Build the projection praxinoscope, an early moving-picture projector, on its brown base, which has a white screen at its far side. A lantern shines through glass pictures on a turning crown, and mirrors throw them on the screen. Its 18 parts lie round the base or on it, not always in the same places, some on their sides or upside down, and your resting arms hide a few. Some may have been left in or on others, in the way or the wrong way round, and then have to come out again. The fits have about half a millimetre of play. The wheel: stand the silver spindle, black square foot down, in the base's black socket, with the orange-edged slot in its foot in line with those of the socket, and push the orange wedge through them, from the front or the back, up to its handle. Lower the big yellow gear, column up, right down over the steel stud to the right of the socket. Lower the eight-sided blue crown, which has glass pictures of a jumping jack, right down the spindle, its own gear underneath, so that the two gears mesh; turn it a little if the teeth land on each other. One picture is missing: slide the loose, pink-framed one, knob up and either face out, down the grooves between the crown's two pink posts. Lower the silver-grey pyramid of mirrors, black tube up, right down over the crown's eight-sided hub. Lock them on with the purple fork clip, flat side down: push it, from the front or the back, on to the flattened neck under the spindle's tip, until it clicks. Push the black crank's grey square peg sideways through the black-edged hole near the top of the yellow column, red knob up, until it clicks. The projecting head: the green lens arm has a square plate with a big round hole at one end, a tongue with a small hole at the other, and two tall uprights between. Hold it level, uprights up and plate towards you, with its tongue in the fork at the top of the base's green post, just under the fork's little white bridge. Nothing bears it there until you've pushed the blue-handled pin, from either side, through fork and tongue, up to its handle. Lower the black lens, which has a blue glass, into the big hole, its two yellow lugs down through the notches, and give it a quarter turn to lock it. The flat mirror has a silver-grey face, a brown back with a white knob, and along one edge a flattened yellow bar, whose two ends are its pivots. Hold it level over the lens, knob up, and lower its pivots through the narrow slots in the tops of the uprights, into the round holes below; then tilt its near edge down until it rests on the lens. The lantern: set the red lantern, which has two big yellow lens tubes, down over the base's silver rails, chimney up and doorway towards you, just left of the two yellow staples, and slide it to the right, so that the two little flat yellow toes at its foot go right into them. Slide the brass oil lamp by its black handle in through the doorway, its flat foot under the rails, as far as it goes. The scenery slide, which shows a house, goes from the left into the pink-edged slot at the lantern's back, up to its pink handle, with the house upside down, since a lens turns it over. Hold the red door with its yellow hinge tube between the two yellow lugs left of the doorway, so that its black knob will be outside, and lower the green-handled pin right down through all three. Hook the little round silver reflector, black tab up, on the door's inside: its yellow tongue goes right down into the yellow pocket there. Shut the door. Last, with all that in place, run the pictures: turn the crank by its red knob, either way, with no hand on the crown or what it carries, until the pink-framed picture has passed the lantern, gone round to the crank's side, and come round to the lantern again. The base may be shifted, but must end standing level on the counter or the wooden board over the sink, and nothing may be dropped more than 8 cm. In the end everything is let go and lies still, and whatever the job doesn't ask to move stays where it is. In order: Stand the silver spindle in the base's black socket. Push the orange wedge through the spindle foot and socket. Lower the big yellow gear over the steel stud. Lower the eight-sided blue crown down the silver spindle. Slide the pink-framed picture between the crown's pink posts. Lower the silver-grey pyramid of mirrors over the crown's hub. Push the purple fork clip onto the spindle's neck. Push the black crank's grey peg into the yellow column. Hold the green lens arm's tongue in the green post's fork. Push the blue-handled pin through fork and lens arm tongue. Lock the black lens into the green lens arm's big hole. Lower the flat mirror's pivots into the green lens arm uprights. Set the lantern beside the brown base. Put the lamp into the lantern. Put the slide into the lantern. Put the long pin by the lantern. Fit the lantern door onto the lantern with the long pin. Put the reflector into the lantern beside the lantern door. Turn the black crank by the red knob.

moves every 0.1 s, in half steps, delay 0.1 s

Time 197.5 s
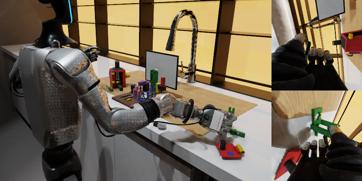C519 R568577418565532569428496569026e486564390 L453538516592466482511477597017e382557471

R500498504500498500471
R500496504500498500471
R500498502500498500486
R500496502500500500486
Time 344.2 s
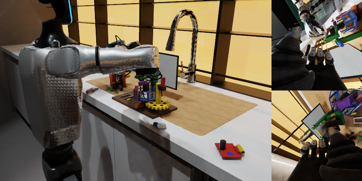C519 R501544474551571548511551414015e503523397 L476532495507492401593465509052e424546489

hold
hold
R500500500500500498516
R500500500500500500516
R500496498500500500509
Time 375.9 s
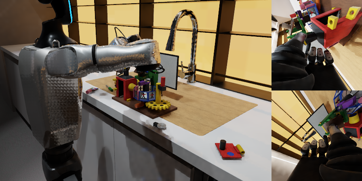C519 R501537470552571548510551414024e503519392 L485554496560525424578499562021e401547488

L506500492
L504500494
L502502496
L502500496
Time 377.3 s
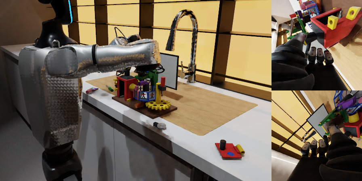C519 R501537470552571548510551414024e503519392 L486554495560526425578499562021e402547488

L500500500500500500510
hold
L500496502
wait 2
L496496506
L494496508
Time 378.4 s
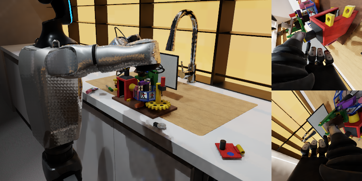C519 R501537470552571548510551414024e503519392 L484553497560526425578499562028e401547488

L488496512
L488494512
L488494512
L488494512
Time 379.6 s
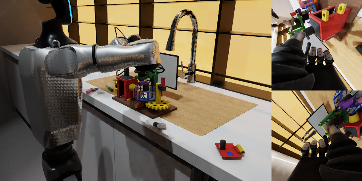C519 R501537470552571548510551414024e503519392 L481552501560526425578499562028e399546488

L495516518506496502496
L487530534514494506500
L487538542526496513500
L491538534535502521500
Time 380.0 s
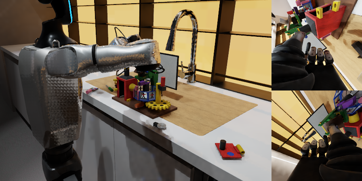C519 R501537470552571548510551414024e503519392 L479554504562530427577497564028e400546488

L497536526537506525500
L497534522537508525500
L497534522537508525500
L499532522537510527500
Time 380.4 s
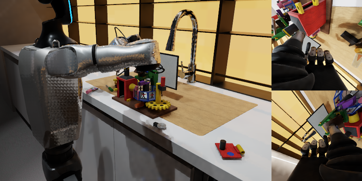C519 R501537470552571548510551414024e503519392 L479559509553556436580493559028e402544489

L499530520537510527500
L499530520537510527500
L497532520537510527500
L499530520537510527500
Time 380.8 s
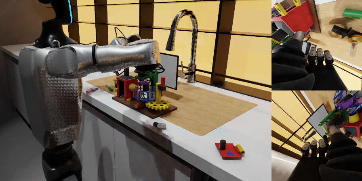C519 R501537470552571548510551414024e503519392 L479562512541574446584492553028e405542490

L497528520537510525500
L499528520537510525500
L499526520539510525500
L499526520539508527500
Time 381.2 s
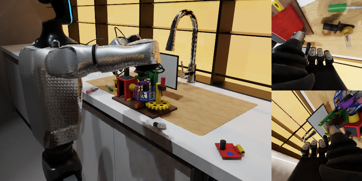C519 R501537470552571548510551414024e503519392 L479566515527589462589493546028e408541491

L497524520539508525500
L499522518539508525500
L501520518541506525500
L503518518543506523500
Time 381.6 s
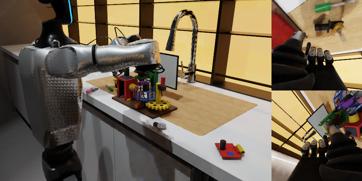C519 R501537470552571548510551414024e503519392 L478570517511598482592497540028e410539492

L503518518543504523500
L501516518543504521500
L503512518543504521500
L503510518543502521500
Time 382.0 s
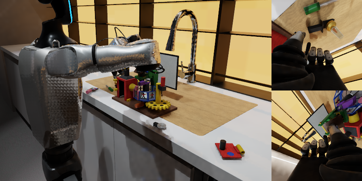C519 R501537470552571548510551414024e503519392 L478574520498600506593500536028e412540492

L503510518545502520500
L501510516545502518500
L503508516545502518500
L502506514547500516500
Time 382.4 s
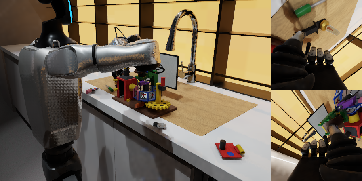C519 R501537470552571548510551414024e503519392 L478577522485593533594503534028e414541491

L502508514547500516500
L502504512547500516500
L502504510545498516500
L500504508545498514500
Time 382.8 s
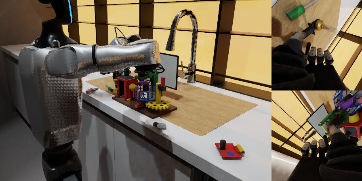C519 R501537470552571548510551414024e503519392 L478579523476582552594505535028e416543491

L502500506530500507500
L502494506518500501500
L504492504508500500500
L506494502
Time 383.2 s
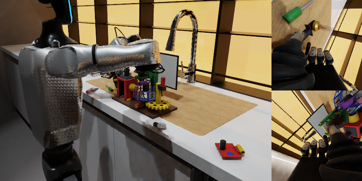C519 R501537470552571548510551414024e503519392 L478580524472572563593504536028e418545490

L506496500
L506496500
L504494502
L504496502
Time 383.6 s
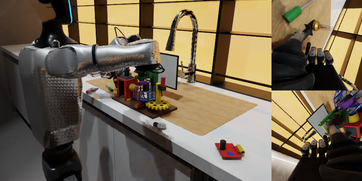C519 R501537470552571548510551414024e503519392 L478580524472571564593504536028e418545490

hold
hold
hold
hold
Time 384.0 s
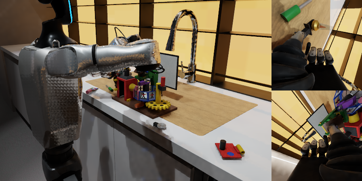C519 R501537470552571548510551414024e503519392 L478580524472571565593504536028e418545490

L496508508
L493516518
L495516516
L492518514
L494518512
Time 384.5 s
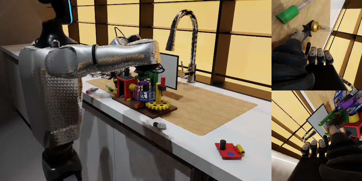C519 R501537470552571548510551414024e503519392 L478582526472571565593503536028e418546490

L492516510
L494516508
L494516508
L494514508
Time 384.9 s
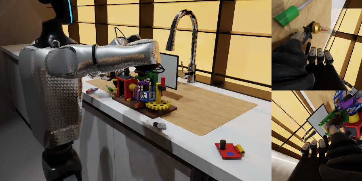C519 R501537470552571548510551414024e503519392 L477584528473571565593503536028e418546489

L494514508
L494514508
L494512506
L496510504
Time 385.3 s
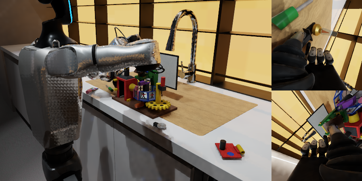C519 R501537470552571548510551414024e503519392 L476585530473571565593503536028e418547489

L496510500
L496508500
L498506498500500502473
L498506498500500502473
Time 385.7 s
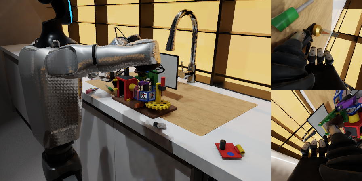C519 R501537470552571548510551414024e503519392 L476586530473571565593503536014e418547489

L496504500500500502490
L498504500500500500490
L498504498500500500490
L498504500
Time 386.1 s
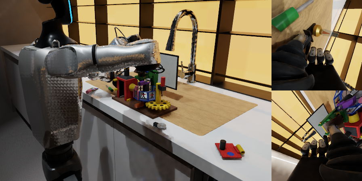C519 R501537470552571548510551414024e503519392 L476586530473571565593502536014e418547489

L498504498
L498504500
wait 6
L500490498
L500478498
L500468498
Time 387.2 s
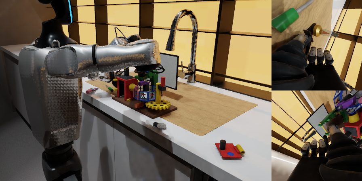C519 R501537470552571548510551414024e503519392 L476586530472570565593503536014e418547489

L504458502
L508462504502500494490
L508472504504500494490
L508480504504500494490
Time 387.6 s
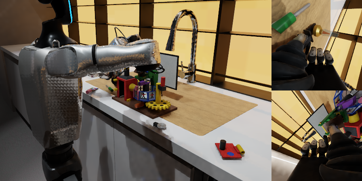C519 R501537470552571548510551414025e503519392 L475583530471571565593506536014e417545490

L506480506504498494490
L506480506504498494490
L506480506504498494490
L506482504
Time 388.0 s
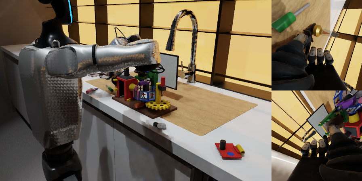C519 R501537470552571548510551414025e503519392 L475583530471571565593505536014e417545490

L504486504
L502492502
L500496502
hold
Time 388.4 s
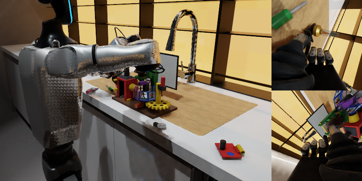C519 R501537470552571548510551414025e503519392 L476581530472571565593503536014e416544490

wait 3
L492490492498516500490
L483480483496532498490
L479478475492544498490
L483482467490550498490
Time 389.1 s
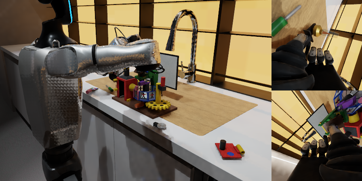C519 R501537470552571548510551414025e503519392 L473577530480570568596502527014e411541491

L483480471492550498490
L479480473492548498490
L481486475492548500490
L481492479492546500490
